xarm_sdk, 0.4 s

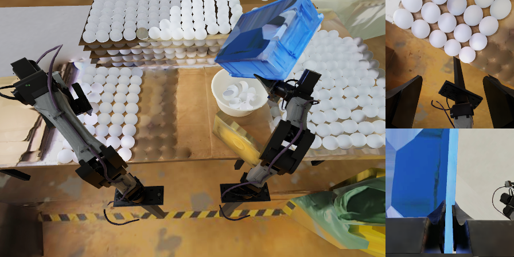R 385 -271 326, 68 72 -13, -68 56 -47, 7. L 215 405 312, 40 22 -89, 49 -87 0, 87. Camera -180 11 911, 49 -2 -87, -4 -100 1
right.set_servo_cartesian([385.3, -270.9, 325.8, -105.8, 61.0, -57.4])
right.set_gripper_position(72)
left.set_servo_cartesian([215.2, 404.8, 312.4, 179.9, -27.1, 29.2])
left.set_gripper_position(850)

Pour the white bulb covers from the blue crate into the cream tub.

right.set_servo_cartesian([376.5, -264.5, 328.9, -101.3, 57.4, -50.5])
right.set_gripper_position(0)
left.set_servo_cartesian([215.2, 404.7, 312.4, 179.9, -27.1, 29.2])
